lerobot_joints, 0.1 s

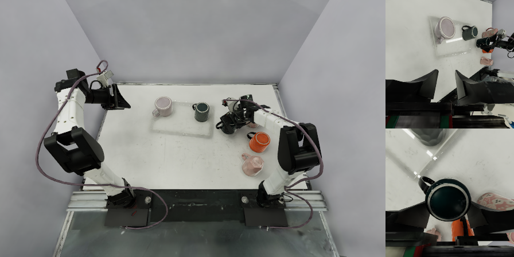R joints 10 100 64 -26 -15 -25, 376 -203 71, 40 34 -85, 65 -76 0, 84. L joints 21 102 99 -65 46 17, 381 332 242, 50 -58 -65, -24 -81 53, 46. Camera -112 12 858, 51 0 -86, 0 -100 0
{"right_j1.pos": 10.3, "right_j2.pos": 100.2, "right_j3.pos": 64.2, "right_j4.pos": -26.2, "right_j5.pos": -15.0, "right_j6.pos": -25.3, "right_grip.pos": 99, "left_j1.pos": 21.0, "left_j2.pos": 102.3, "left_j3.pos": 99.0, "left_j4.pos": -65.4, "left_j5.pos": 46.1, "left_j6.pos": 16.8, "left_grip.pos": 54}

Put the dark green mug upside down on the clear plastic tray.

{"right_j1.pos": 11.0, "right_j2.pos": 96.9, "right_j3.pos": 72.1, "right_j4.pos": -36.6, "right_j5.pos": -14.5, "right_j6.pos": -24.7, "right_grip.pos": 76, "left_j1.pos": 21.0, "left_j2.pos": 102.3, "left_j3.pos": 99.0, "left_j4.pos": -65.4, "left_j5.pos": 46.1, "left_j6.pos": 16.8, "left_grip.pos": 55}
